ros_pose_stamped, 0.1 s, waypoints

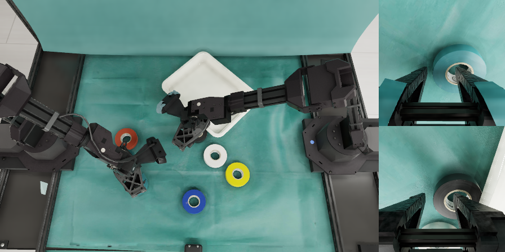R 24 0 22, 1 2 -100, 78 -63 -1, 39. L -113 189 19, -1 -2 -100, -88 -48 2, 39. Camera -294 13 888, 38 0 -92, 1 -100 1
right_pose: {position: {x: 0.0240, y: 0.0002, z: 0.0221}, orientation: {x: -0.903, y: -0.429, z: -0.007, w: 0.006}}
right_gripper: {position: 0.0392}
left_pose: {position: {x: -0.1129, y: 0.1885, z: 0.0193}, orientation: {x: 0.861, y: -0.509, z: 0.000, w: 0.013}}
left_gripper: {position: 0.0390}

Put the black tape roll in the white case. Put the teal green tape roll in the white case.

right_pose: {position: {x: 0.0237, y: -0.0092, z: 0.0031}, orientation: {x: -0.904, y: -0.428, z: 0.002, w: -0.009}}
right_gripper: {position: 0.0000}
left_pose: {position: {x: -0.1072, y: 0.1943, z: 0.0096}, orientation: {x: 0.861, y: -0.508, z: -0.003, w: 0.002}}
left_gripper: {position: 0.0000}
